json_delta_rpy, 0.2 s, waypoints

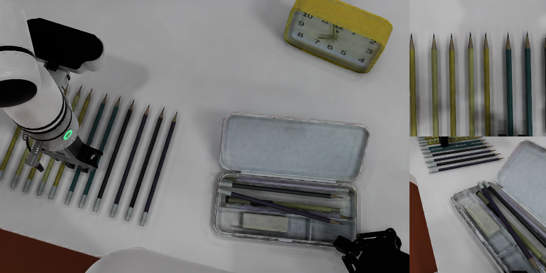R 249 -150 25, 29 69 -67, 92 -39 0, 0. L 270 241 19, 0 0 -100, -5 -100 0, 14. Camera 109 9 752, 32 8 -94, 25 -97 0

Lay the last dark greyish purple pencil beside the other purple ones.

{"right": {"position": {"x": 0.0, "y": -0.1, "z": 0.0}, "rotation": {"roll": -0.1, "pitch": 0.1, "yaw": -0.1}}, "left": {"position": {"x": 3.3, "y": -31.2, "z": 19.2}, "rotation": {"roll": 0.2, "pitch": 0.0, "yaw": -12.1}, "grip": 0.22}}
